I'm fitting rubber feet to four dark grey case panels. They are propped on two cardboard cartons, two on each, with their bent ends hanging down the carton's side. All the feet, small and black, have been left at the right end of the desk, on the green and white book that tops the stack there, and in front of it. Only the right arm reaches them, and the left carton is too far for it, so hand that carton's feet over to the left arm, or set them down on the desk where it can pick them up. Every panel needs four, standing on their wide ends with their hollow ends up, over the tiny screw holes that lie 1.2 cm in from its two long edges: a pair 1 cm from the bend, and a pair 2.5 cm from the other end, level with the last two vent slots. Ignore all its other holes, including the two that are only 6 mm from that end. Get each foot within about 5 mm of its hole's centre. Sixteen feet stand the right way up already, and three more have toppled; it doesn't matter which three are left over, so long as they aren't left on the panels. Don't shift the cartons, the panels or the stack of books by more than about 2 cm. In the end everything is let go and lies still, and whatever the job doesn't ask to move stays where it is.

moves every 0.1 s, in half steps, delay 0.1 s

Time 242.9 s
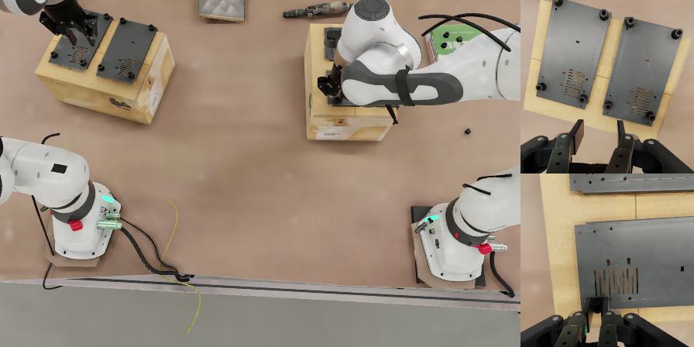C571 R556756393500600500600500497015e629632317 L387731420500600500600500497045e372633304

hold
R502500499500500500528
R502500499500500500528
R502500499500500500528
R502500499500500500520
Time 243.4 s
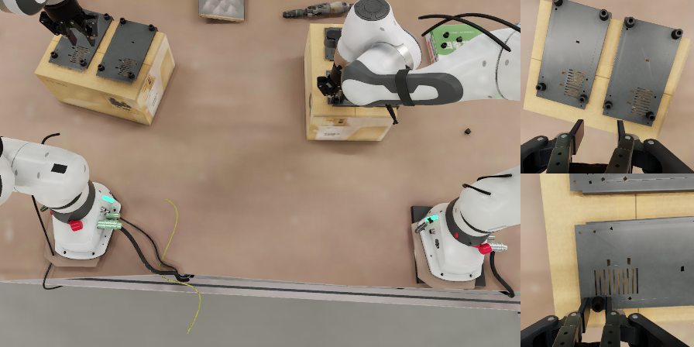C571 R556756393500600500600500497028e629632317 L387731420500600500600500497045e372633304

R502500499500500500511
hold
hold
hold
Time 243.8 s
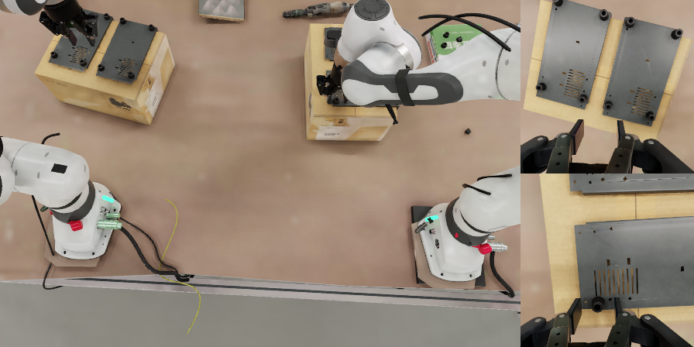C571 R556756393500600500600500497044e629632317 L387731420500600500600500497045e372633304

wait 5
R507480501500500500489
R511462504500500500489
R530442513500498500491
R548428518
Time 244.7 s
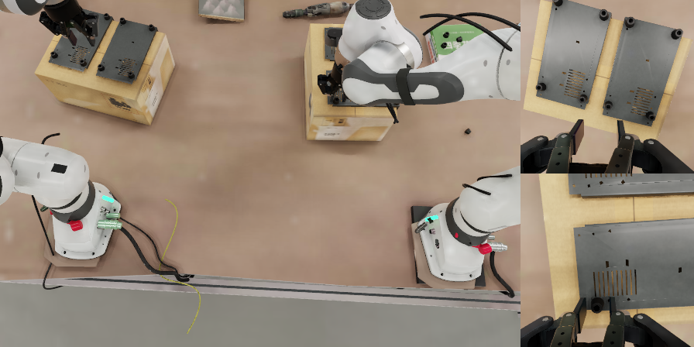C571 R556755394500600501600500496032e630632316 L387731420500600500600500497045e372633304

R568432524
R580442525
R585454527
R590468527
